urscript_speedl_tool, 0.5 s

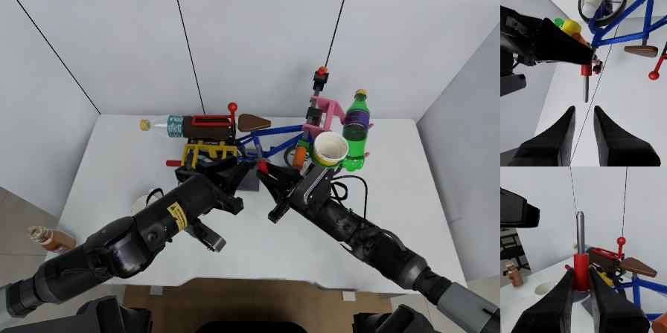R 25 503 270, -77 1 63, 63 7 77, 16. L -29 433 243, 66 25 71, -75 33 58, 21. Camera 850, -1 87 49, 100 1 0

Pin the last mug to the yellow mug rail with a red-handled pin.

speedl(in_tool([0.010, 0.043, -0.094, -0.30, -0.15, 0.03]), a=5) # right
rq_move(255) # right
speedl(in_tool([0.028, 0.072, 0.017, -0.23, 0.11, -0.26]), a=5) # left
rq_move(201) # left
